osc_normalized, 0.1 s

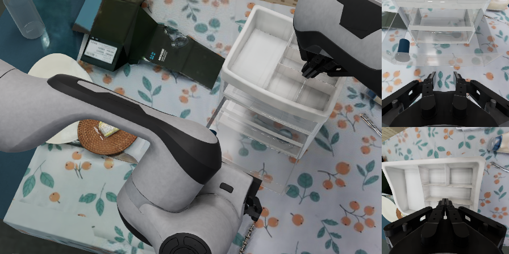R 578 -74 246, 8 24 -97, -17 -95 -25, 1. L 375 -2 71, 60 -12 -79, -17 -99 2, 39. Camera 111 6 862, 42 14 -90, 31 -95 0

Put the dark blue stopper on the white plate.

[-0.001, -0.002, -0.002, 0.023, -0.006, 0.007, 1.00, -0.001, 0.009, 0.085, -0.004, 0.007, -0.006, 0.28]
